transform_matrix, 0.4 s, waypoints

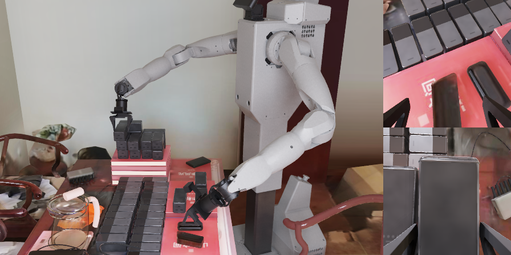R 715 -216 265, 15 42 -90, 94 -33 0, 66. L 607 521 159, 49 -50 -71, -71 -70 1, 78. Camera 1053 1762 996, -32 -88 -34, -94 34 0
right matrix: 0.297 0.943 0.149 0.715 0.846 -0.332 0.417 -0.216 0.443 0.002 -0.897 0.265; gripper: 0.066
left matrix: 0.504 -0.710 0.492 0.607 -0.502 -0.704 -0.501 0.521 0.703 0.006 -0.712 0.159; gripper: 0.078

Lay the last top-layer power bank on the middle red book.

right matrix: 0.298 0.943 0.146 0.715 0.844 -0.332 0.420 -0.216 0.445 -0.002 -0.896 0.264; gripper: 0.014
left matrix: 0.504 -0.710 0.492 0.607 -0.503 -0.704 -0.502 0.521 0.703 0.005 -0.712 0.159; gripper: 0.080
